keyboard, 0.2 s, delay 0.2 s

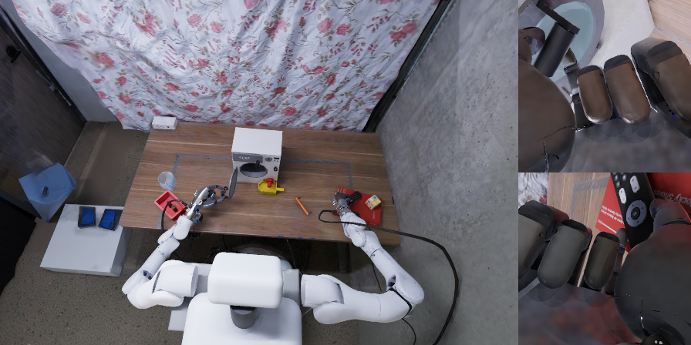R 485 1320 611, 74 49 46, 53 1 -85, 34, tips -64 -140 232, -65 -188 232, -25 -141 141, -5 -144 132, 11 -151 128. L -149 1250 620, 92 34 17, -18 0 98, 13, tips -66 152 213, -68 177 217, -35 149 126, -21 153 116, -2 162 108. Camera 1383, 2 86 52, 100 -2 0

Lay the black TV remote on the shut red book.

R> a1 r4 w2 z20 thumb -3 6 1 index -2 -5 1 L> d14 s5 q2 x1
